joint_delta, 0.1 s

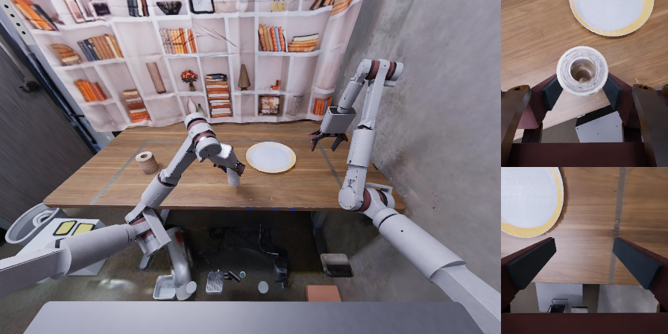R joints 166 -98 -76 -69 -21 130 -13, 687 -296 151, 21 1 -98, 1 -100 -1, 78. L joints -133 -100 143 -111 -14 120 -44, 596 70 112, 45 -17 -88, -34 -94 0, 51. Torso joints 474. Base. Head 0 42. Camera 110 2 568, 75 0 -66, 0 -100 0

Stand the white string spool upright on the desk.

L486509493504493499498459 B500500500 E500499
